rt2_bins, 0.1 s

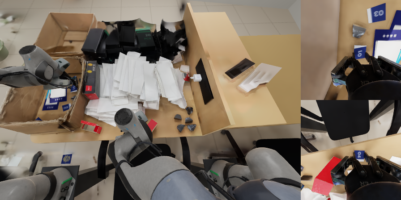R 251 47 12, 0 -3 -100, 21 98 -3, 40. L 571 476 32, 2 -4 -100, -15 99 -4, 45. Camera 124 -26 793, 40 -4 -92, -4 -100 3

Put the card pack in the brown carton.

0 128 128 128 128 128 128 239 128 128 128 128 128 128 222
